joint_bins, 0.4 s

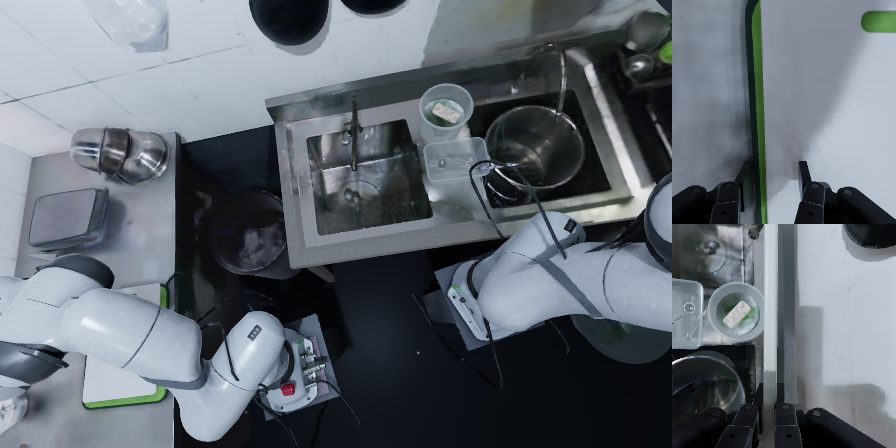R joints 32 -21 -53 -109 -6 113 -99, 517 -540 474, 34 8 -94, 93 -21 31, 11. L joints 39 48 36 -97 -34 126 101, 230 905 26, -3 -11 -99, -22 -97 11, 42. Camera 18 3 1024, 29 2 -96, -32 -94 -12

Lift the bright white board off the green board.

145 163 81 154 163 118 93 1 128 128 128 128 128 128 128 120
